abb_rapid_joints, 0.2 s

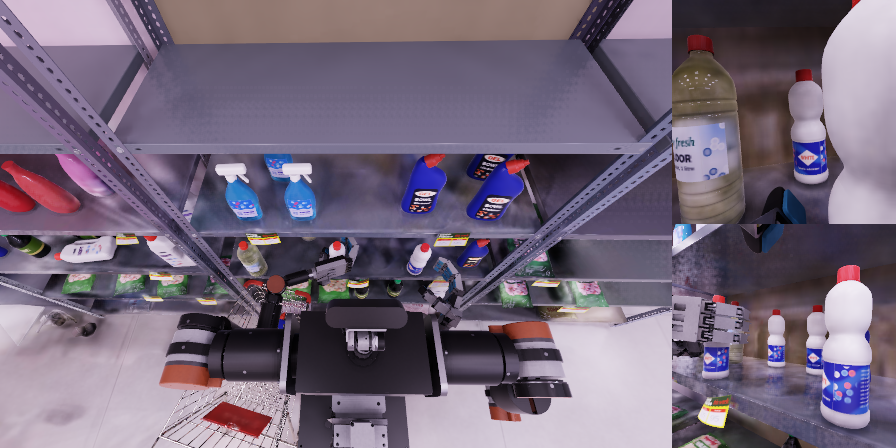R joints 90 -84 2 96 -92 -116 -2, 272 -259 157, 55 83 6, -73 44 53, 129, tips -102 -38 148, -155 -189 134, -127 -209 131, -98 -226 129. L joints -84 -100 -78 106 -67 -64 -18, 449 89 100, 97 24 -7, 24 -86 44, 49, tips -101 61 138, -104 123 139, -78 140 137, -48 150 131. Camera -104 43 1227, 50 3 -86, 1 -100 -2
T_ROB_R: MoveAbsJ [90.0,-84.1,2.0,96.0,-92.1,-115.9,-1.8], vmax, fine, tool0;
T_ROB_R: g_MoveTo 129.0;
T_ROB_R: Set_thumb [-102.4,-38.2,148.4];
T_ROB_R: Set_index [-155.3,-189.4,134.0];
T_ROB_R: Set_middle [-127.2,-208.5,131.4];
T_ROB_R: Set_ring [-98.2,-226.2,129.3];
T_ROB_L: MoveAbsJ [-84.4,-100.4,-77.6,106.1,-66.7,-63.7,-17.6], vmax, fine, tool0;
T_ROB_L: g_MoveTo 49.0;
T_ROB_L: Set_thumb [-101.0,60.5,138.4];
T_ROB_L: Set_index [-103.9,122.9,138.6];
T_ROB_L: Set_middle [-78.0,140.2,137.4];
T_ROB_L: Set_ring [-47.7,149.7,131.1];

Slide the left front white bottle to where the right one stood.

T_ROB_R: MoveAbsJ [86.7,-82.9,-0.5,97.3,-95.0,-117.4,-2.2], vmax, fine, tool0;
T_ROB_R: g_MoveTo 121.8;
T_ROB_R: Set_thumb [-102.2,-40.0,147.9];
T_ROB_R: Set_index [-150.3,-182.9,137.3];
T_ROB_R: Set_middle [-123.2,-202.9,134.3];
T_ROB_R: Set_ring [-93.6,-219.2,132.5];
T_ROB_L: MoveAbsJ [-85.2,-98.8,-75.0,106.2,-66.1,-60.0,-19.6], vmax, fine, tool0;
T_ROB_L: g_MoveTo 0.0;
T_ROB_L: Set_thumb [-98.2,76.7,127.5];
T_ROB_L: Set_index [-80.9,85.6,112.1];
T_ROB_L: Set_middle [-54.0,98.0,106.7];
T_ROB_L: Set_ring [-30.1,115.4,103.3];
